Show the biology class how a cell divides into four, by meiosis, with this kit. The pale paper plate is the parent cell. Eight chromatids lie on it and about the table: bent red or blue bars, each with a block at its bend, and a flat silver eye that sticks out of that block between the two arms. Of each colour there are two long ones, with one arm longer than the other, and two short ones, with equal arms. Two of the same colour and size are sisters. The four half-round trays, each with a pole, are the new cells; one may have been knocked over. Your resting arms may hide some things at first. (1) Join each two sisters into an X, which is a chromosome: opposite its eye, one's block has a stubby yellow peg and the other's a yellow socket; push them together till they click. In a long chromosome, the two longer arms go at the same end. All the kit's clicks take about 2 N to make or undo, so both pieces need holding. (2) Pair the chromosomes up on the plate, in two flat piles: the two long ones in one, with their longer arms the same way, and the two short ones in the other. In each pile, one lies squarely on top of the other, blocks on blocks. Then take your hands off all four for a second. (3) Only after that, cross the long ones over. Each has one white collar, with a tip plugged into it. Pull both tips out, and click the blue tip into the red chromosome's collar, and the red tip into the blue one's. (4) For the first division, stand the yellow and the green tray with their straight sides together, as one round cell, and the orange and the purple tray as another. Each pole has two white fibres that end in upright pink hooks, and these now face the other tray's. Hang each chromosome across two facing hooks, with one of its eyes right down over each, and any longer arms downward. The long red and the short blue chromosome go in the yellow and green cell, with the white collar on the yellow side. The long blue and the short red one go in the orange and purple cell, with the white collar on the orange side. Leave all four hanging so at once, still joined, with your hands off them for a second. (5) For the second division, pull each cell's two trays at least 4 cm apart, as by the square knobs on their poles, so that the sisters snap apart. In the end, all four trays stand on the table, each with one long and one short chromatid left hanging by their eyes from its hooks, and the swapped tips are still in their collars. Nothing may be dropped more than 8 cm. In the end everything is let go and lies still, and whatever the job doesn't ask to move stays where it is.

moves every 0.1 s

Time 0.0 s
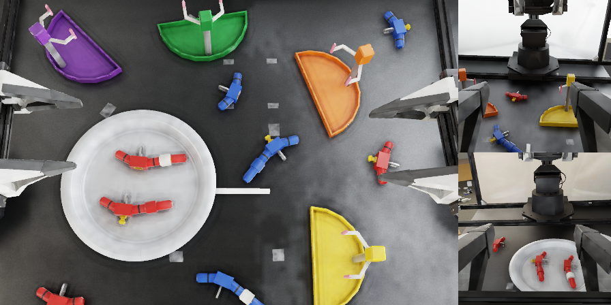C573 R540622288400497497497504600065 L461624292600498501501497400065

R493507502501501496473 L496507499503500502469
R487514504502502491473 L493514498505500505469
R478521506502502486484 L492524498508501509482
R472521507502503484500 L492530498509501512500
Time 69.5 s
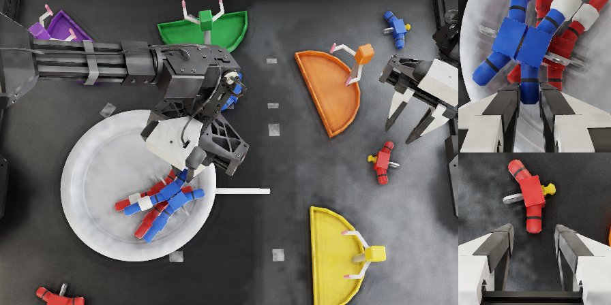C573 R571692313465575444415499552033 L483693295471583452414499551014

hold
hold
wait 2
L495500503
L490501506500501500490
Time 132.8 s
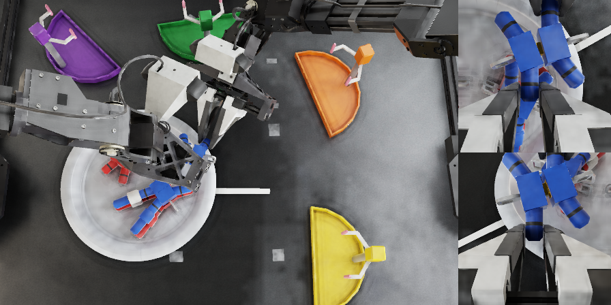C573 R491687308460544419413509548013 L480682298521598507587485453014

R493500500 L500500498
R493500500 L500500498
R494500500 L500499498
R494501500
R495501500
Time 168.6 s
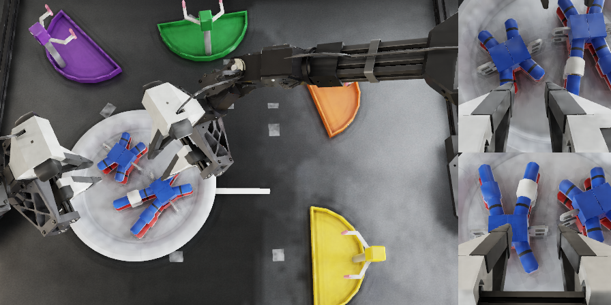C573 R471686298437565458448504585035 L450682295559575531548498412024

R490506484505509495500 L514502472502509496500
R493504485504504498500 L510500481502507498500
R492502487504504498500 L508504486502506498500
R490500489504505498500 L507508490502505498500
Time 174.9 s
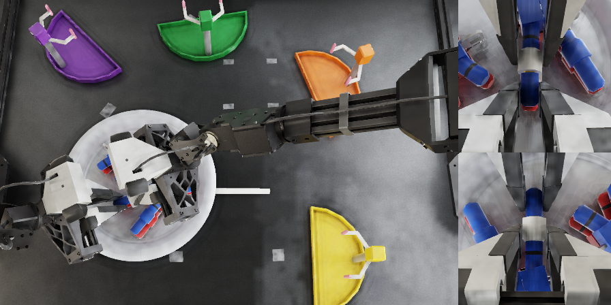C573 R461694288437574477464499593018 L458697287566570526538498408013

hold
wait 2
L497501498
L494502497
L491502497
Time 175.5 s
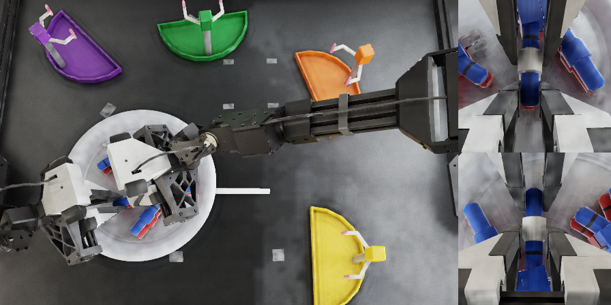C573 R461694287437574476464499593018 L458697286567570526538498408013

R501500502 L489502497
R501501503 L487502498
R501502503 L485501498
R501500504 L486501499
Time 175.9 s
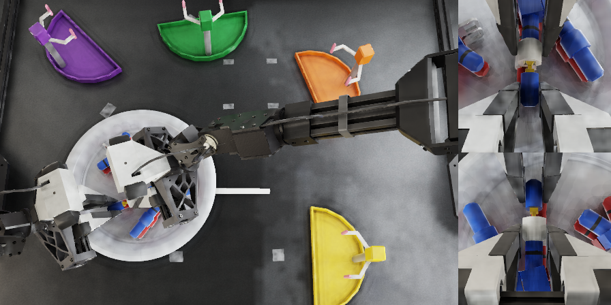C573 R461694287437574476464499593018 L455697285567570526538498407013

R501501503 L488500500
R501498502 L488495497
R502497501 L486491493501501501490
R502497500 L484489481500503501490
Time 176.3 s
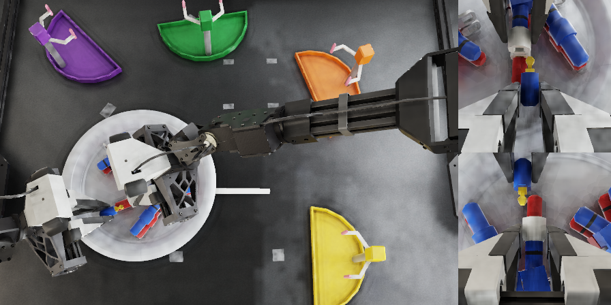C573 R461694288437574477464498593018 L452694282567570525537498407014

R501497499 L482490472500503502490
R501497498 L485494478
R503497499 L487494475499502501490
R504497499 L487493471499502501490
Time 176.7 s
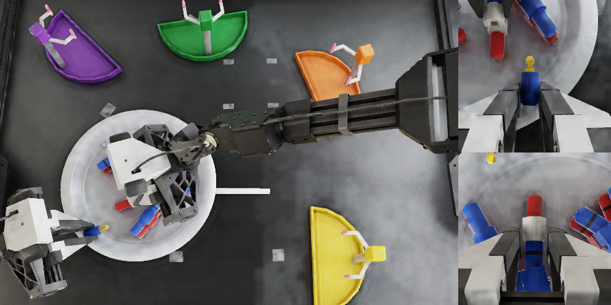C573 R461694288437574477464499593018 L448692273567571523533499406013

R506498500 L486492463499504502490
R505496500 L485492462499504502490
R503496501 L485493462499504502490
R502497500 L485493462499504502490
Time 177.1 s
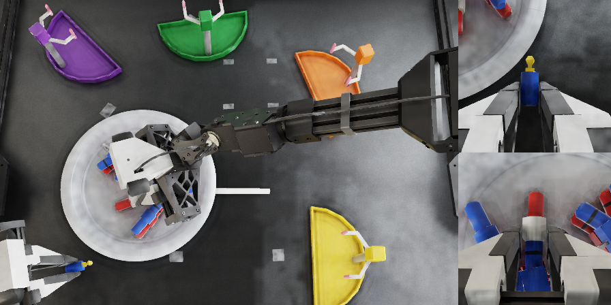C573 R462694288437574477464499593018 L443689259566573518528499404013

R502497500 L484496462499504502490
R502498500 L485498462500504502490
R502499500 L485499461500505502490
R501499500 L491508479500506502490
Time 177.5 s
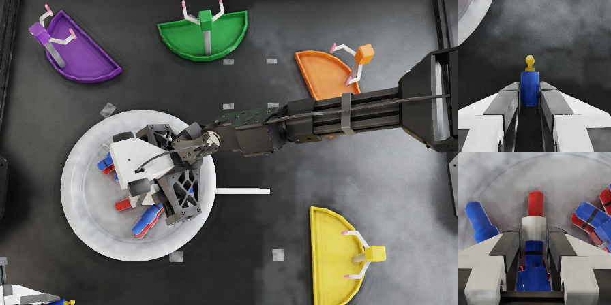C573 R462694288437574476464499593018 L438688245566574514522499402013

R501500499 L497517496500506502490
R502502499 L506520517500505502490
R503505500 L509519530500504502490
R504506500 L509515531501503502490
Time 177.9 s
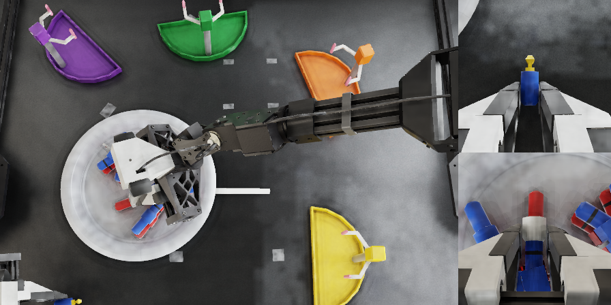C573 R462694288436573477464499593018 L440693249565575509516498401013

R505508499 L506513526
R506509500 L505511521500502501490
R506510500 L503511519
R506510499 L501509516501501501490
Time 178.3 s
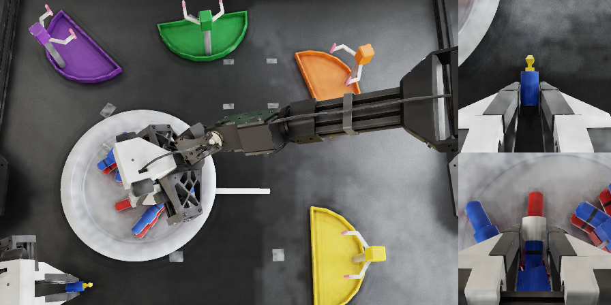C573 R462694288435572477465498593018 L442696254565576507513497401014

R506512499 L498511511
R507513498 L497512508
R507513498 L497512508
R507514499 L498512507
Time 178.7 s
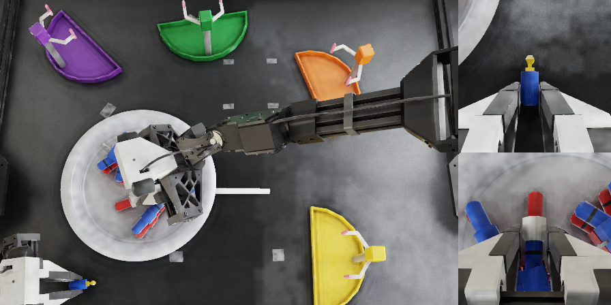C573 R462694288434572477465498594018 L443699254565576506513497401014

R508516499 L498510507
R509520499 L497508508
R509518498 L497506508
R509518498500500497490 L497506508
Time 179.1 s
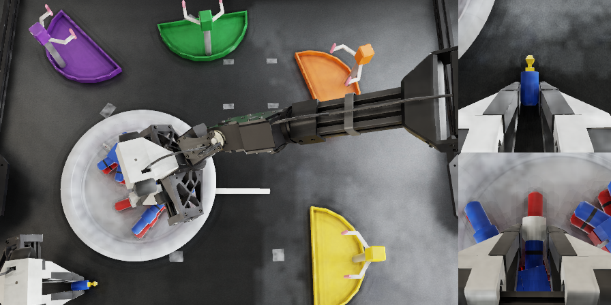C573 R462694288433571477465498594018 L443701254565576506512497401014

R509518498500500496490 L497505508
R509519498500499496490 L497504508
R509518498500499496490 L497503508501499501514
R509518498500499496490 L497503509501499501514
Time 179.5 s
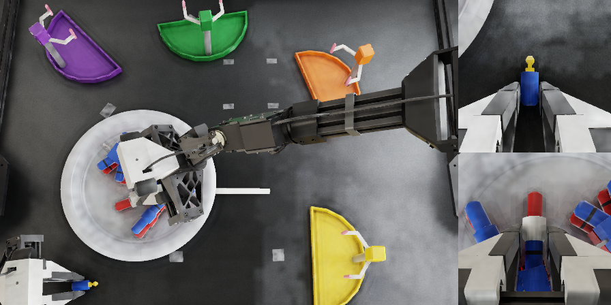C573 R462694288433570477466498594018 L443701254565576506512498401020

R509519498500499496490 L497503509501499501511
R509519498500499496490 L498502507
R509519497500499496490 L498501504
R509518498500499495490 L499501502
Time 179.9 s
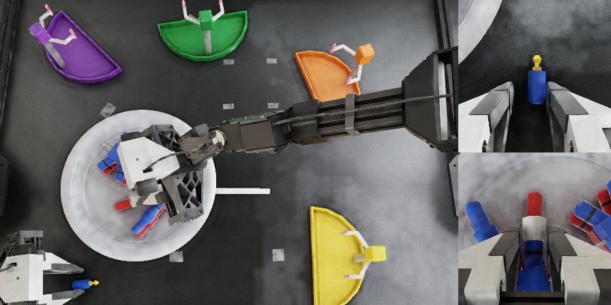C573 R462694288433570477466498594018 L442702256565576507512498401026

R509519498500499495490 L499501502
R509519498501499496490
R508519498500499496490
R508518497500498496490 L499501501
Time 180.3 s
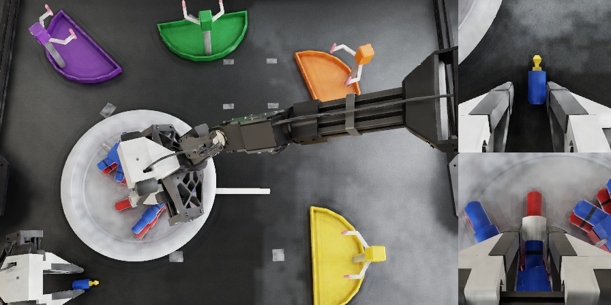C573 R462694288433570477466498594018 L442702256565576507512498401026

R509519497500498495490
R508519497500499496490
R509519498500499496490
R508519498500499496490
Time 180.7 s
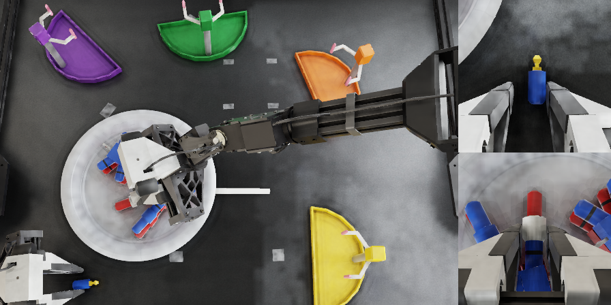C573 R463694288433570477466497594018 L442702256565576507512498401026

R508519497500499495490
R508519497500499496490
R509519497500499496490
R508520498500499495490
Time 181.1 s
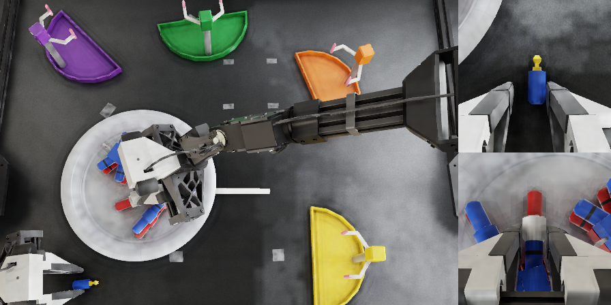C573 R463694288433571477466497594018 L442702256565576507512498401026

R508518497500499496490
R508519497501498496490
R508519498500499496490 L494493500
R508519497500499495490 L487486499
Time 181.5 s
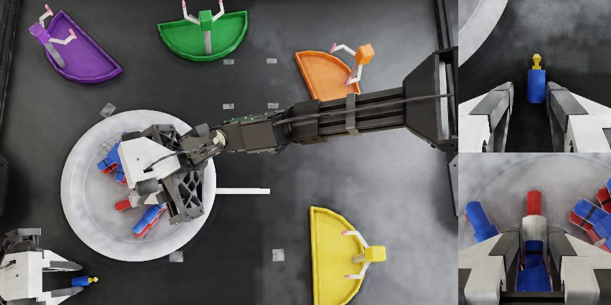C573 R463694288433571478466497594018 L441701257564576508514499401026

R508519498500499495490 L482477485499499499500
R508519497501498496490 L480472471499498498500
R508519497500498496490 L484473461498497498500
R507519497500499496490 L488475457498497498500
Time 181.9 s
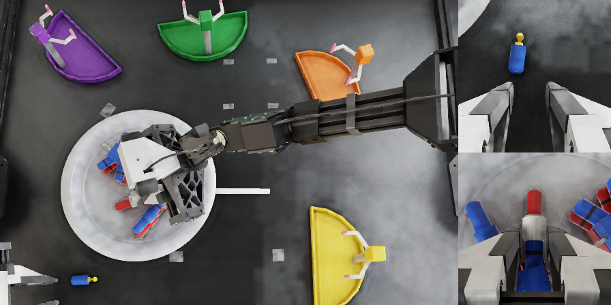C573 R463694288433571478466497594018 L434694250564576511516501401026

R508519497500499496490 L491476456498496498500
R508519497500499496490 L494483467498498498500
R507519497500499496490 L506488492499498498500
R508520497500499496490 L518490512499498498500
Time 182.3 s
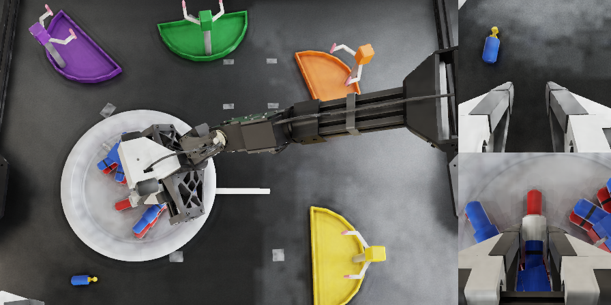C573 R463694288433571478466497594018 L433689244565575514520500402026

R508520497500499496490 L524488520499497497500
R508520497500499495490 L524493527498497497500
R508519497500499495490 L522497529499498497500
R508519497500498496490 L522500532499498497500
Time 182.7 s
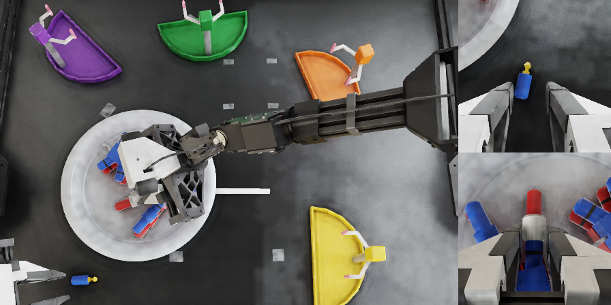C573 R463694288433571478466497594018 L441689255565574517525500403026

R507518497500498496490 L515498520
R508520497500499496490 L515500520499499498500
R507519497500499496490 L516502524499499498500
R507518497500499496490 L519503533499496497500
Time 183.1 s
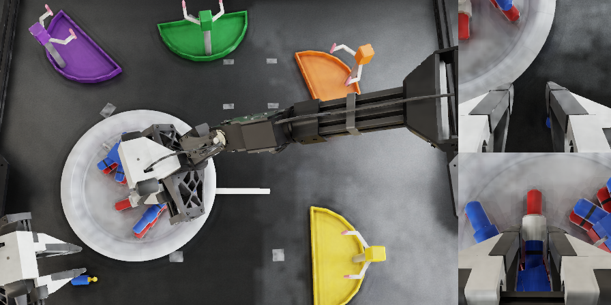C573 R463694288433571477465497594018 L445691265565573520529500404026

R508519497500499496490 L515500522499498497500
R508519497500499496490 L514501522499499497500
R508520497500499495490 L514502522499500497500
R508520497500499495490 L515503525500498498500
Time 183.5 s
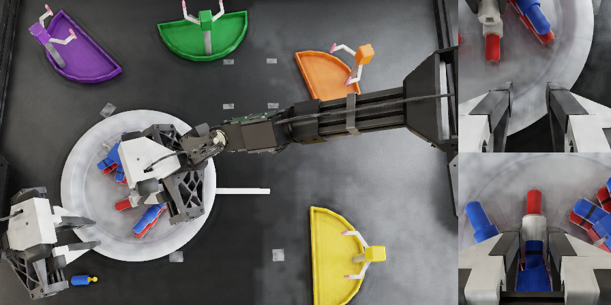C573 R463694288433571478466497594018 L450692275566572522533499405026

R508519497500499496490 L511501514
R507518497500498496490 L509502511
R508520496500499496490 L509501509500501498500
R507519497500499496490 L509502512
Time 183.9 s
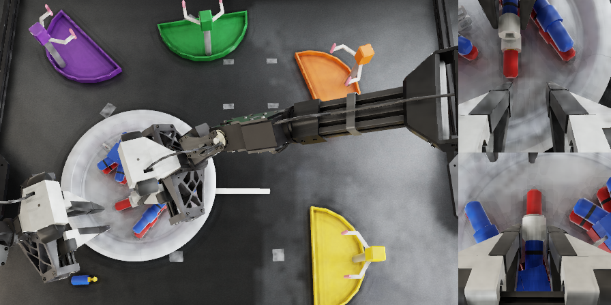C573 R463694288433571478466497594018 L452693280566571523534499406026

R507518497500498496490 L507501509
R508519497500499496490 L506500505500500499500
R508520497500499496490 L506500504
R507519497500499496490 L506500504
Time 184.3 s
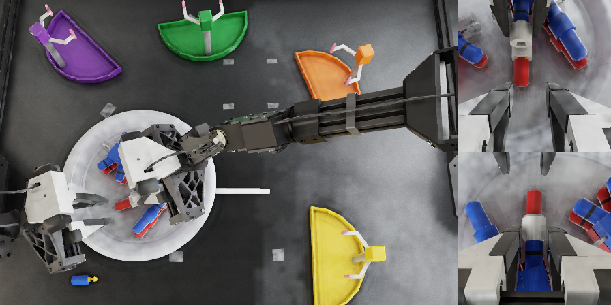C573 R463694288433571477466497594018 L453694283566571524535499406026

R507519497500499496490 L506500506
R508520497500499496490 L506500506
R507519497500499496490 L506500505500500499500
R507519497500499496490 L505499502
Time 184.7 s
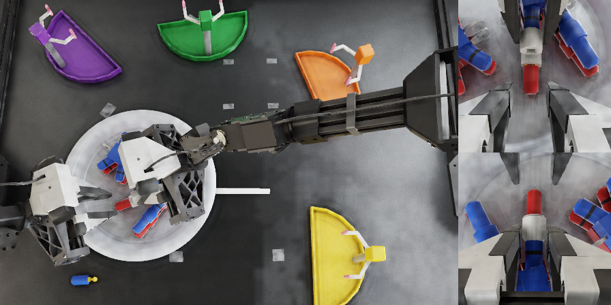C573 R463694288433571477466497594018 L454695286566571524535499406026

R508520497500499495490 L504499499
R508520497500499495490 L503499499
R508520497500499495490 L503498498
R507519497500499496490 L503498498
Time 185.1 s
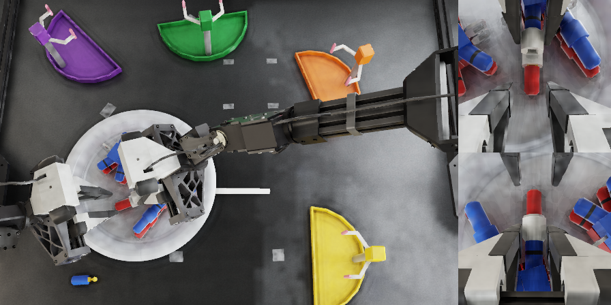C573 R463694288433571478466497594018 L454695286566571524535499406026

R508519497500499496490 L503498498
R508519496500498496490 L503498499
R507519497500498496490 L502498499
R507519496500499496490 L502499499
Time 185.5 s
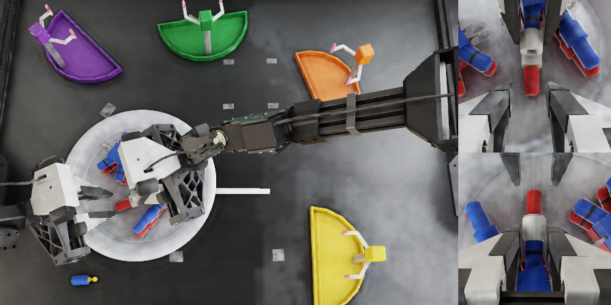C573 R463694288433571478466497594018 L454695286566571524535499406026

R507518497500499496490 L502499499
R507519496500499496490
R507519496500499496490
R507519497500499496490
R507518497500499496490
R508520496500499496490
R507519496500498496490
R508519496500498496490
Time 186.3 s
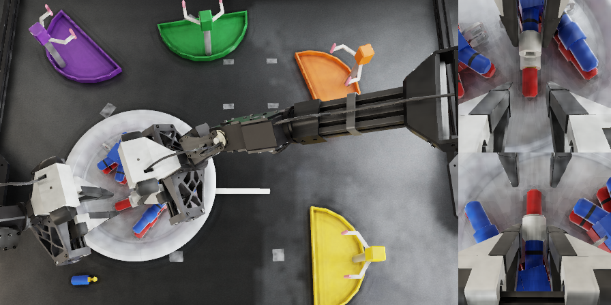C573 R463694288433571478466497594018 L455695286567571524535499406026

R508519497500499496490
R508520497500499496490
R508520497500499495490 L502505500
R507519497500499495490 L503510502
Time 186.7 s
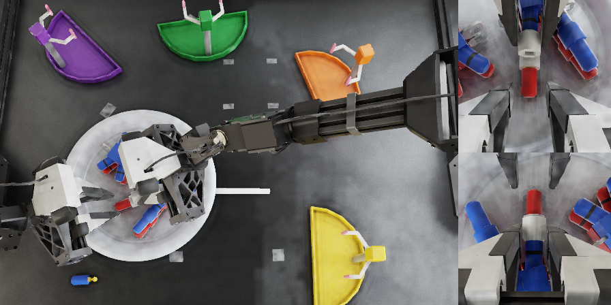C573 R463694288433571478466497594018 L455696286567571524535498406026

R508519497500499496490 L504510502
R507519496500498496490 L504508502
R507519497500499496490 L503508502
R507518498500499496490 L504508501
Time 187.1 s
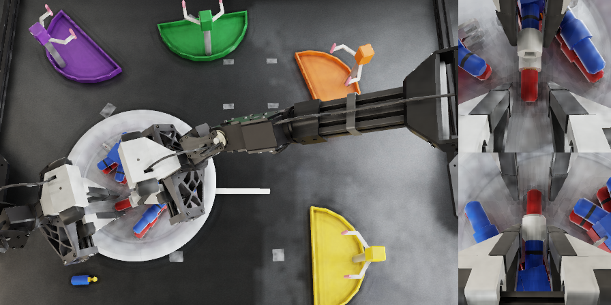C573 R463694288433571478466497594018 L456699286566571524535498406026

R507519496500499496490 L504507501
R507518497500499496490 L503505501
R507519497500499496490 L502504502501501499500
R507519497500499496490 L502504502
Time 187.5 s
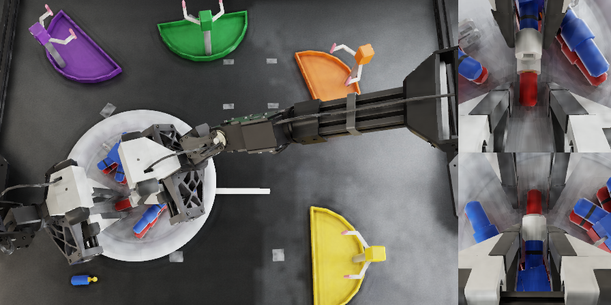C573 R463694288433571478466497594018 L458701287567570524535499406026

R507519496500499496490 L501503501
R507519497499499496490 L498503501
R507519497500499496490 L497502502
R508519497500499496490 L497502501
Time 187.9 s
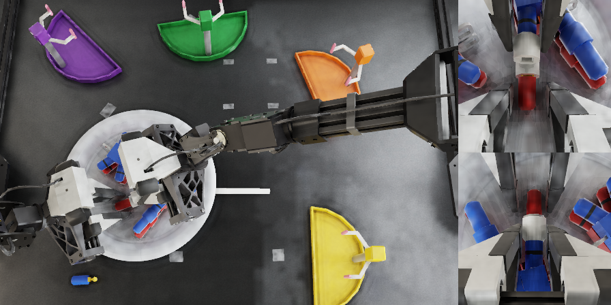C573 R463694288433571478466497594018 L458701287568569524534499406026

R507519497500499496490 L497502501
R508520496500499495490 L497502501500499501493
R508519496500499496490 L497502501500499501493
R507518497500498496490 L497502500
R508519497500499496490 L498502499
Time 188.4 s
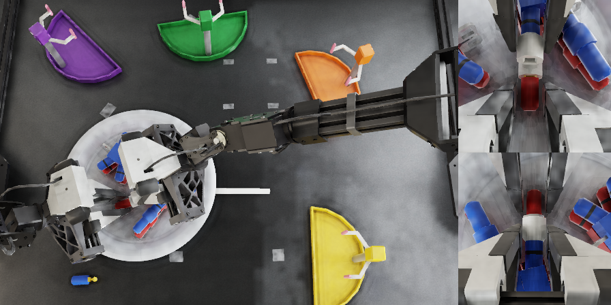C573 R463694288433571478466497594018 L458701287568569525535499406020

R507519497500499496490 L498502499
R508519496500499496490 L498502499
R508520496500499496490 L498502499499500501480
R507519497500499496490 L498502499499500501480
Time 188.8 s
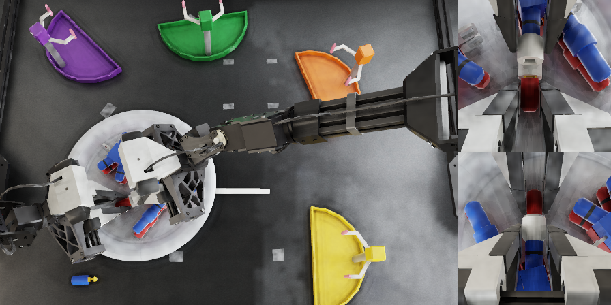C573 R463694289433571478466497594018 L458701287568569525535499407014

R508519496500498495490 L498502499500501501488
R508519496500499495490 L498502499500501501488
R508519496500498496490 L498502499500501501488
R507519496500498496490 L498502499
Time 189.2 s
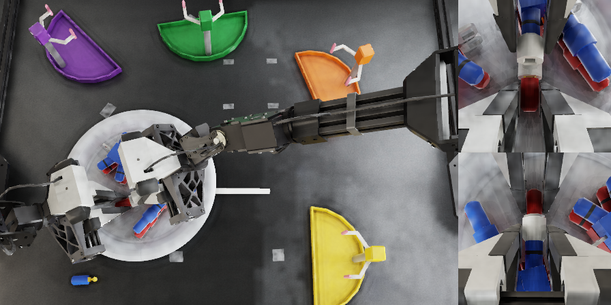C573 R463694289433571478466497594018 L458701287568569525535499406014

R507519497500499496490 L498502499
R507519497500499496490 L498502499
R507519497500499496490 L498502499
R507519497499499496490 L498502499
R507519497499499496490 L498502499
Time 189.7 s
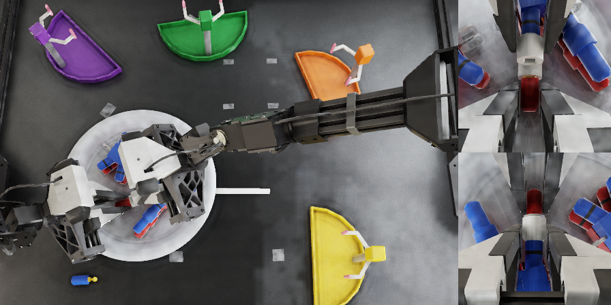C573 R463694289433571477465497594018 L458701287568569525535499406014

R507519497500499496490 L498502499
R507519497500499496490 L498502499
R507520497500499496490 L498502499
R507519497500499496490 L498502499
R508520496500499495490 L497502499
R507519496500499496490 L497502499
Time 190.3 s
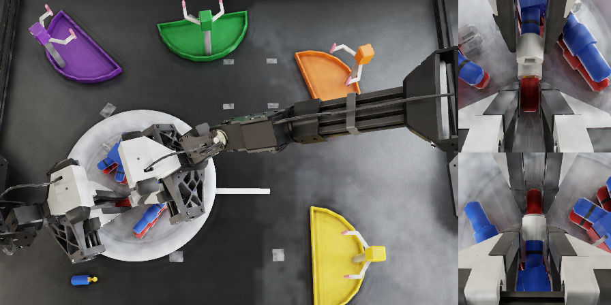C573 R463694289433571478466497594018 L458701287568569525535499406014

R507518496500498496490 L495503498
R507519497500499496490 L492504497
R507519496500499496490 L488504497
R507519496500499496490 L486503495
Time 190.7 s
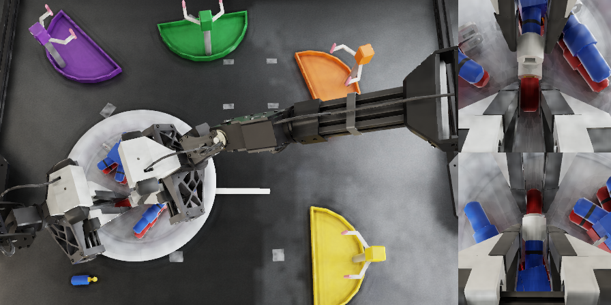C573 R463694288433571477466498594018 L458701287569568525537498407014

R507519497500499496490 L484503494500502502490
R508520498500499496490 L483502494500502502490
R508519498500499496490 L483502495500502503490
R508520498500499495490 L485502497500501503490
